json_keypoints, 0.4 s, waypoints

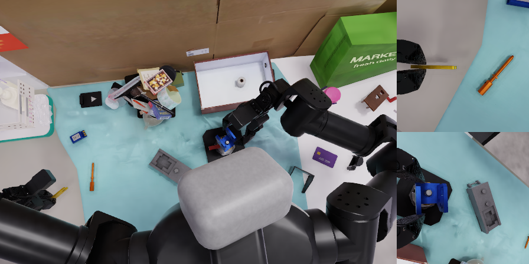R 268 -79 152, -28 43 -86, 87 49 -3, 52. L 130 570 59, -2 -7 -100, -84 -55 5, 6. Camera 139 44 1116, 16 -2 -99, -12 -99 0
{"right": {"points": [300.9, -131.4, 254.6, 236.2, -97.1, 152.9, 299.4, -61.8, 150.3]}, "left": {"points": [131.7, 579.1, 178.9, 119.1, 563.2, 59.9, 140.6, 577.2, 58.6]}}

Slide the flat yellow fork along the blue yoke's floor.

{"right": {"points": [301.0, -131.4, 254.4, 253.9, -87.3, 152.0, 281.7, -71.8, 150.8]}, "left": {"points": [92.3, 472.0, 204.5, 71.5, 425.9, 95.2, 87.4, 436.6, 89.5]}}
